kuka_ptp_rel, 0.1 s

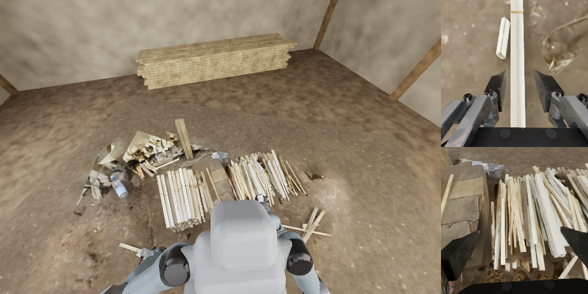R joints -90 66 22 116 22 -27 10, 424 -209 245, 81 12 -57, 14 -99 -1, 101. L joints 108 -32 -16 -95 -112 -26 -41, 125 583 72, 18 50 -85, 94 -33 0, 35. Camera -67 44 1472, 63 -2 -78, -7 -100 -3

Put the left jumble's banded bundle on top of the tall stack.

L: PTP_REL {A1 -0.22, A2 -0.13, A3 0.02, A4 0.32, A5 0.05, A6 0.16, A7 0.07}
L: GRIP(36.1)
